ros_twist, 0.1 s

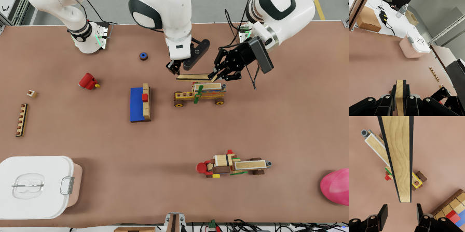R 370 44 284, -5 7 -100, 77 -64 -8, 51. L 468 155 364, 42 -80 -44, -44 -60 67, 17. Camera 830 28 933, -35 -2 -94, 0 100 -2

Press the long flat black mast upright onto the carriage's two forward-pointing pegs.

right_twist: {linear: {x: 0.000, y: 0.009, z: -0.067}, angular: {x: 0.00, y: 0.00, z: 0.00}}
right_gripper: {position: 0.064}
left_twist: {linear: {x: 0.005, y: 0.001, z: 0.002}, angular: {x: 0.00, y: 0.00, z: 0.00}}
left_gripper: {position: 0.000}
